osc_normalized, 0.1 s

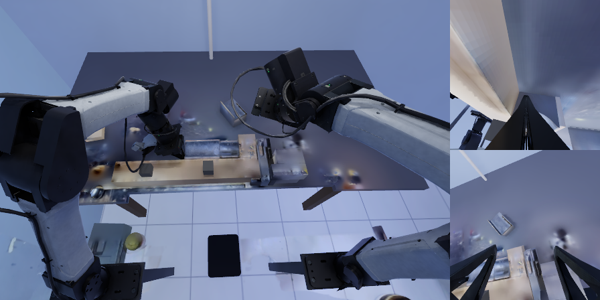R 389 -154 177, 63 -4 -77, -26 -95 -16, 91. L 332 123 29, -21 -30 -93, 98 -4 -21, 0. Camera 26 12 612, 48 -4 -87, -5 -100 2

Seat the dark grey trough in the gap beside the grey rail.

[0.000, 0.000, 0.000, 0.000, 0.000, 0.000, -0.87, 0.003, 0.015, -0.002, 0.004, 0.007, 0.000, 0.63]
